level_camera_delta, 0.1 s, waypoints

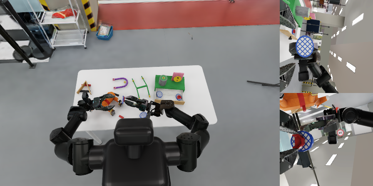R -102 1070 523, -95 -18 26, 23 -96 18, 34. L -173 1080 512, 98 -16 7, 4 -14 -99, 75. Camera 1280, 0 88 47, 100 0 0

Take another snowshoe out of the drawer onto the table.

R499500499500500500467 L514495501500500500501
